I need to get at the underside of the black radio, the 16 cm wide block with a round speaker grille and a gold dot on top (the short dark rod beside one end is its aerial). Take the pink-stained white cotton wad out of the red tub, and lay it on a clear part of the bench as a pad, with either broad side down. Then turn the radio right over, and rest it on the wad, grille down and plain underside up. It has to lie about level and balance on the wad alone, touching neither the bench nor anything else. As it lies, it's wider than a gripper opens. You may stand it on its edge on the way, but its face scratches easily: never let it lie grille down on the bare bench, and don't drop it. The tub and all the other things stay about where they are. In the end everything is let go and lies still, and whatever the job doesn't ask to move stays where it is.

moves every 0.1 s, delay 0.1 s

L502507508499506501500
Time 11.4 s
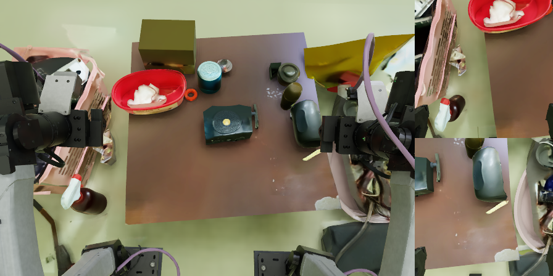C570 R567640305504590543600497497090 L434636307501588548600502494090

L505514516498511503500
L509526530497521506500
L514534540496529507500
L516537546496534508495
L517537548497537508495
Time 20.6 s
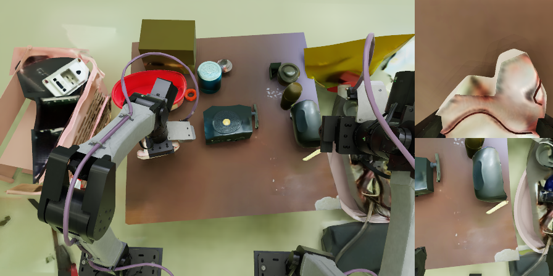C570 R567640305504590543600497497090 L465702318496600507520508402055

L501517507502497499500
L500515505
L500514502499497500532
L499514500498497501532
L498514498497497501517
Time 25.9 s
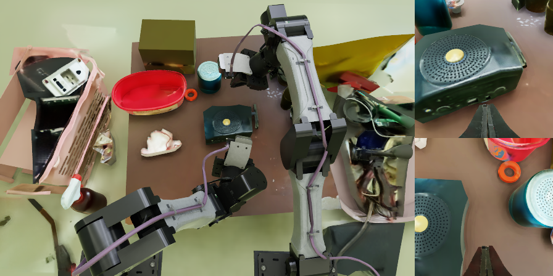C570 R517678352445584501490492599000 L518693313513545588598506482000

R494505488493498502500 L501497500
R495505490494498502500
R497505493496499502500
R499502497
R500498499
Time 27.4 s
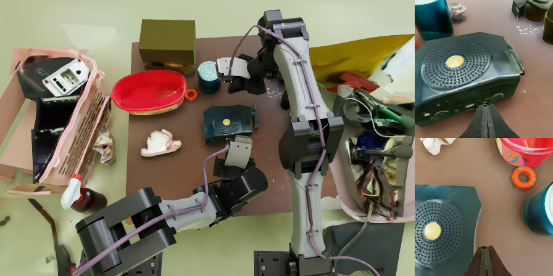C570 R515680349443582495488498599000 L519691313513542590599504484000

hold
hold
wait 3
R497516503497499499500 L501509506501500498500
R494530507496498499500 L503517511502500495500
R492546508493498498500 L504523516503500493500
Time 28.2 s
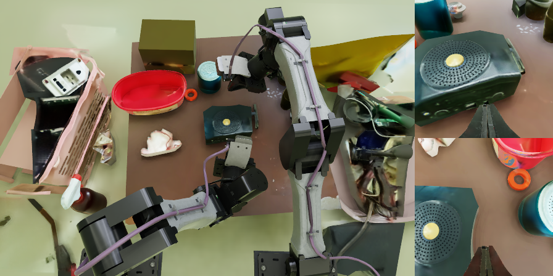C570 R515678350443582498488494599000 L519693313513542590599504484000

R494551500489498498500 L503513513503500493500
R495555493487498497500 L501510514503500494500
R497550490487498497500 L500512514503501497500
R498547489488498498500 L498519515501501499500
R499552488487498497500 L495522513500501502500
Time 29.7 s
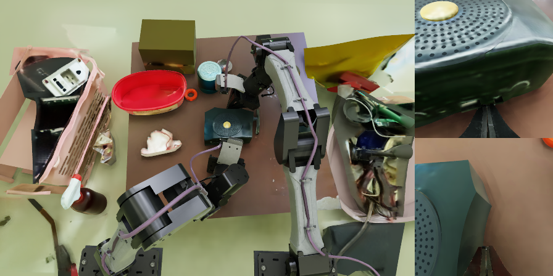C570 R515701346444581480501525597000 L516710318524544587596501473000

R503497483478524501500 L487489510503509500500
R502497484479523502500 L484489511504507501500
R497497477480516502500 L484493512503503503500
R493497471480510502500 L484497512503499504500
R490496465480504501500 L487497511503497504500
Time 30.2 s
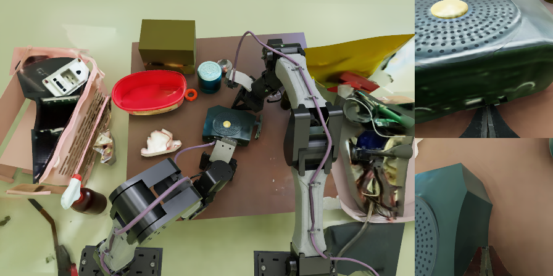C570 R518701346438577485524537590000 L513710318534544583592501462000

R488495459478501501500 L487497511503496503500
R489491457480500500500 L487497511502496502500
R489487455481500500500 L487497511502495502500
R489483455484500499500 L487497511502495502500
R490482456485499499500 L488497511502495502500
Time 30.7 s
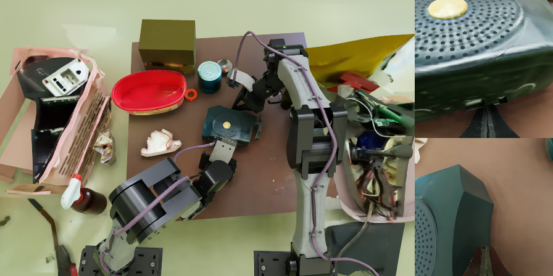C570 R518698345438578488528536589000 L513710318534544583592502461000

R489484457487499498500 L488497511502495502500
R489488460489499498500 L488497511502495502500
R490491461490499498500 L488497510502496502500
R490494463491499498500 L487496509502496502500
R491497466492499498500 L486495504502496502500
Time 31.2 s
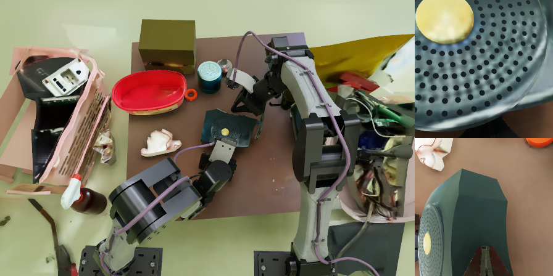C570 R517689339438578491528533590000 L513710318534544583592502461000

R492499469493499498500 L485494498502496502500
R490497468498500498500 L481491485501496501500
R488494467502500498500 L480486473500496501500
R488495468505500497500 L481480465498498499500
R490498477506499495500 L486474463497499496500
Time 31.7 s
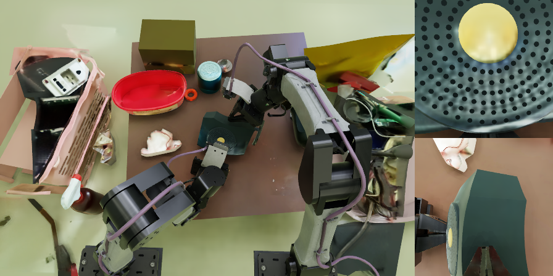C570 R513683328438578493528531591000 L506710313529546584593506465000

R495503489505500495500 L492476474497500495500
R497506492505500494500 L490477476495499495500
R498507490505500492500 L486479473492500496500
R498507488504500492500 L485481471491500496500
R497503488506500491500 L482478474489501496500
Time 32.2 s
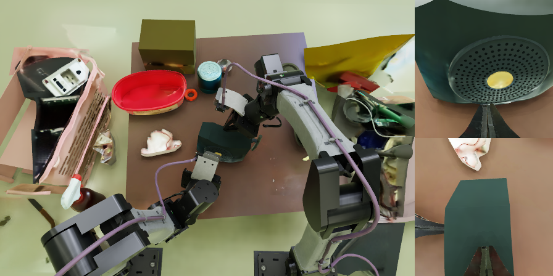C570 R510682321442581497528523593000 L500699302530548582594499466000

R498503489507500490500 L478481475487501498500
R499504488506500490500 L475484475485502499500
R499502492505500489518 L468490483484502499500
R500501495503501488518 L463497491482503501500
R501501497502501487513 L464498496482504500500
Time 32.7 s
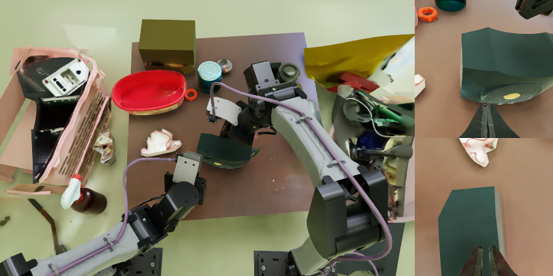C570 R508680316449586503528513595011 L490687297532554578594489469000

R501499497502501487519 L470491496483507498500
R501495497502501486518 L475485496485510496500
R501493497502501487510 L478482496487511495500
R501493496502502487519 L478482496488512495500
R502493495502502486518 L479482496488513494500
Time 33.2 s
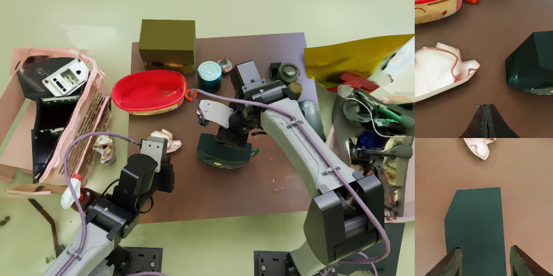C570 R505678314461592505528507596040 L471684301528568568596482478000

R503494495502502486509 L480481497489513494500
R503493495502501486519 L481481498491513494500
R503493496502501486519 L480482499494513494500
R503493496501501487510 L480482500496513494500
R503494496501502486518 L479481502498512494500
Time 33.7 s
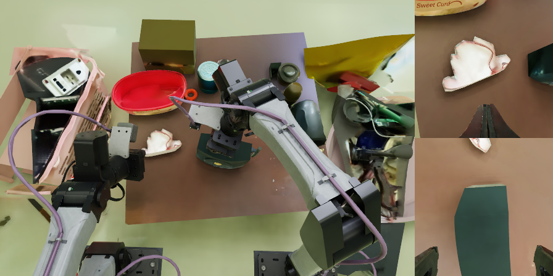C570 R504674312473596507528501596072 L455679304531576557595475482000

R504497495501502486518 L479479504499512494500
R504499495500502485510 L479479505499512494500
R505503496499502488500 L477479507500511495500
R505506499499502491500 L477480507500511495500
R506511501498502493500 L479481506500510495500
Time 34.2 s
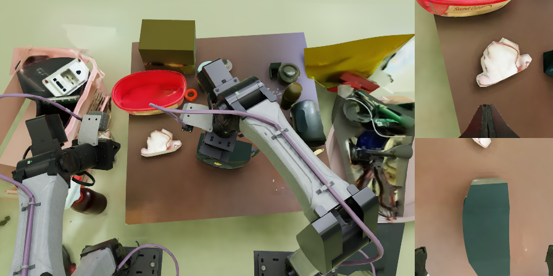C570 R502669310483598511528494596089 L439676308535580549594470482000

R505512501498501494500 L489484503501509495500
R503512502498501495500 L494485502502508495500
R503512502498501495500 L496485501502507495500
R502510501498500496500 L493484504502506495500
R501506501 L494484505502505495500
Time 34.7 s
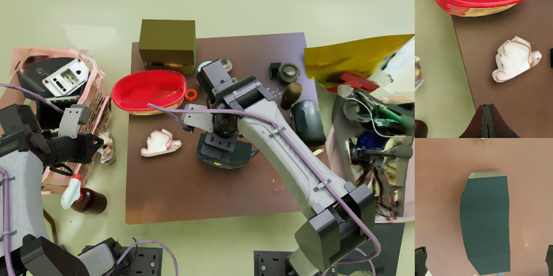C570 R503671310487599509529494596089 L429673310538581544592467480000

L498486504503505495500
L500486503503504495500
L501486503503504495500
L500486504503503495500
L500487505503503495500
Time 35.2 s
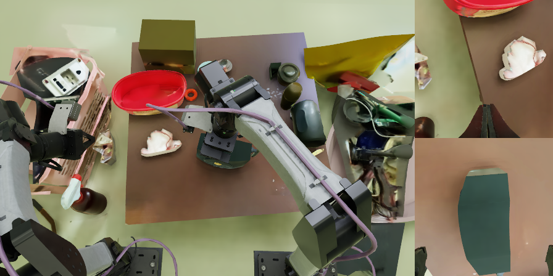C570 R504672310489599509529495596089 L425672311540582542592466479000

L501487504503503495500
L504488504504503496500
L506488503504503496500
L507488503504503496500
L507488503505503496500
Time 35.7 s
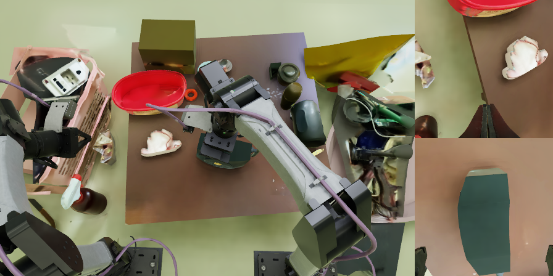C570 R504672310489599509529495596089 L423672312540582541592466479000

L507488504505503496500
L507489504505502496500
L506490504504502496500
L504492502503501497500
L503495501
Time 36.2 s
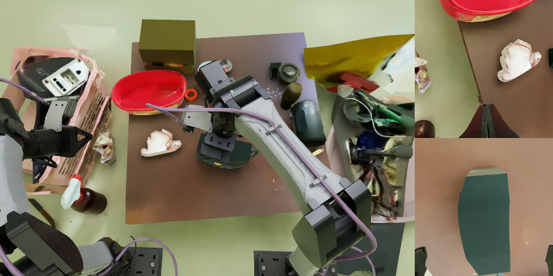C570 R504672310489599509529495596089 L424670312543580543590464476000

L502498500
hold
hold
hold
R500509500500498501500
R499517500500496501500
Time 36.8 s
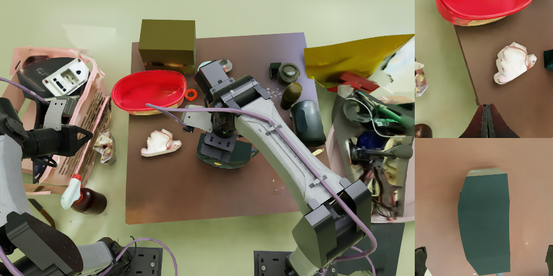C570 R504672310489599509528495596089 L424669313545578543589463475000

R500530500500494500500
R500538501500492500500
R499538503501494501500
R498535505502496502500
R497527506502499502500
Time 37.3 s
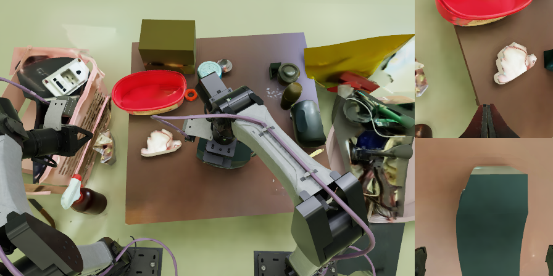C570 R504683309490599506521496598089 L424669313545578543589463475000

R498522506503500502500
R498516505
R500513503
R500509502
R501507501
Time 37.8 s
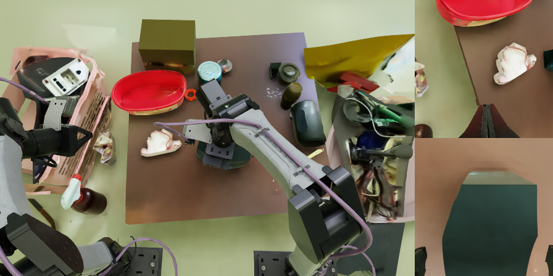C570 R503689310489599508521494598089 L424669313544578544590463475000

R502507499
R502507499
R502507499
R502506498
R502505498
